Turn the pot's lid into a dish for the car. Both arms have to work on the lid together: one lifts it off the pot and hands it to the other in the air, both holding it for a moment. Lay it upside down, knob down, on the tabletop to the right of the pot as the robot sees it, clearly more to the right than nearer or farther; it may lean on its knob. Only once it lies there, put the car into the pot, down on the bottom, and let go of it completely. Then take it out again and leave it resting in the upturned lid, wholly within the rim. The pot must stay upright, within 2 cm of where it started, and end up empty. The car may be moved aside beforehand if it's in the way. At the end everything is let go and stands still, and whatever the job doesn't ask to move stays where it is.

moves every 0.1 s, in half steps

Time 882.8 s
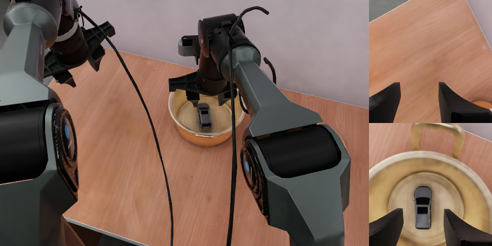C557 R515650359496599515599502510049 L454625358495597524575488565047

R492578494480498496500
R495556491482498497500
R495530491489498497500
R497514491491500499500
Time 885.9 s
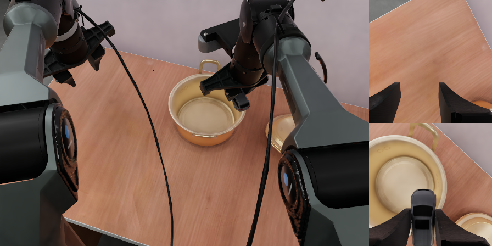C557 R531633353496598520588494546029 L454625358495597524575488565047

R619484484506424473490
R616480483506424473490
R618488482502424474490
R622496481500424475490
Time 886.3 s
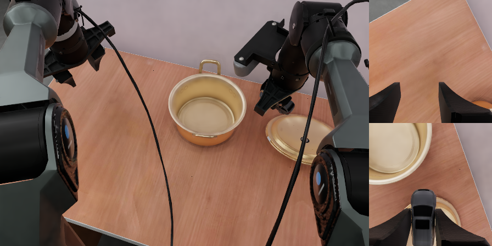C557 R550634349500598518560486579029 L454625358495597524575488565047

R609528479491436480490
R596554479485448486490
R568578484479468494490
R548594486477482499490
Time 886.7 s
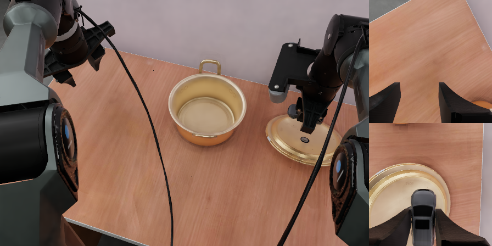C557 R564643346501600510535491593029 L454625358495597524575488565047

R529576493481492500490
R520552498487498500490
R515522501
R514502504
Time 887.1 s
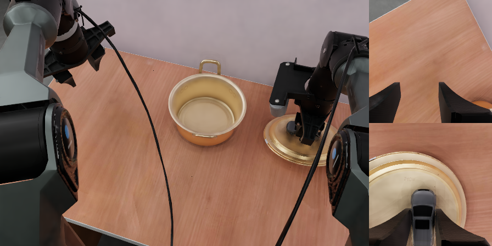C557 R566653345499600501534499594029 L454625358495597524575488565047

R515494506
R513494506
R512494504
R509494503
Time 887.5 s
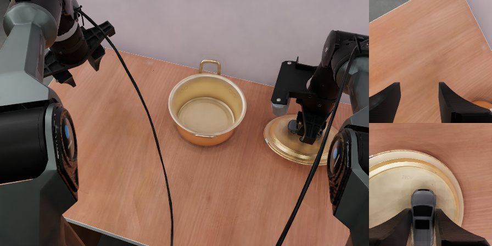C557 R567652345500600502534498594029 L454625358495597524575488565047

R507496502
R504498501
hold
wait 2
R500500500500500500516
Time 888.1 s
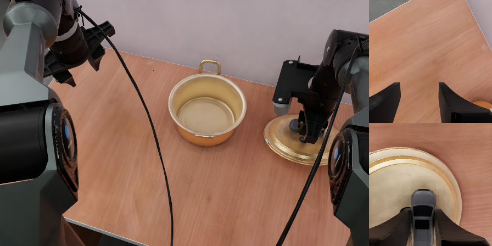C557 R567652345500600502534498594029 L454625358495597524575488565047

R500500500500500500516
R500500500500500500512
hold
hold
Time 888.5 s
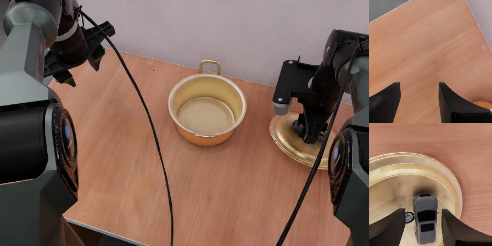C557 R567652345500600502534498594044 L454625358495597524575488565047

hold
hold
R500486500503500501500
R500474500506500500500
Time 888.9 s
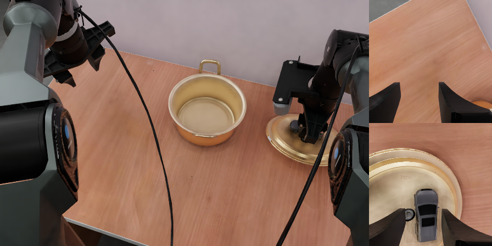C557 R567652345500600502534498594044 L454625358495597524575488565047

R499438496514500498500
R497404491522500497500
R495392485526500496500
R494398481526500496500
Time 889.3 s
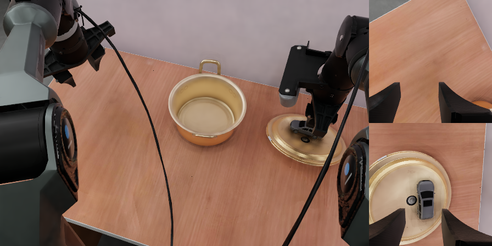C557 R567638344503599513533487593044 L454625358495597524575488565047

R495428485520500496500
R494452489514500498500
R496474495508500499500
R498488501506500500500
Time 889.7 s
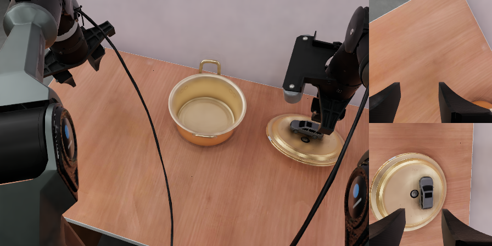C557 R567630342504598518533481593044 L454625358495597524575488565047

R499494503
R499494503
R497494503
R497494503
R499494503
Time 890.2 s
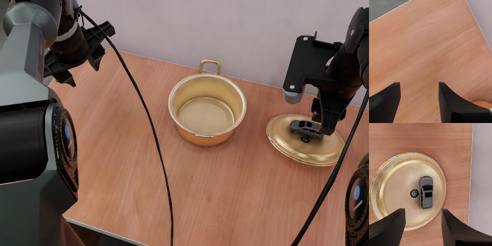C557 R567630342504598519533480592044 L454625358495597524575488565047

R499496503
hold
hold
hold
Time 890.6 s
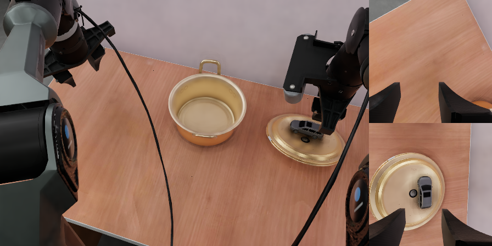C557 R567629342504598520532479592044 L454625358495597524575488565047

hold
hold
hold
hold
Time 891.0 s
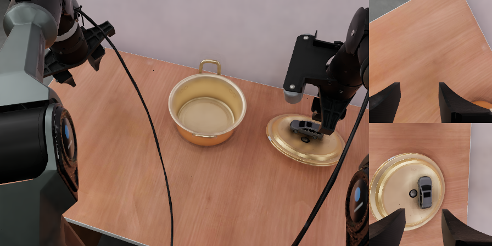C557 R567629342504598520533479592044 L454625358495597524575488565047

hold
hold
hold
hold
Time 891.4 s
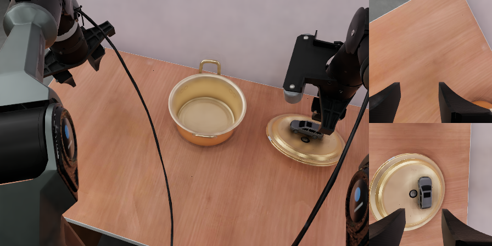C557 R567629342504598520533479592044 L454625358495597524575488565047

hold
hold
hold
hold
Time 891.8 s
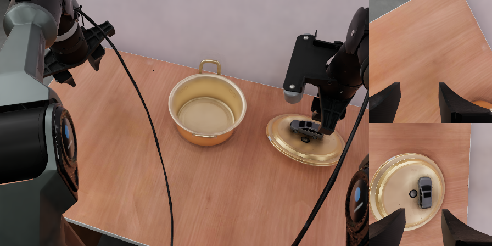C557 R567629342504598520533479592044 L454625358495597524575488565047

done
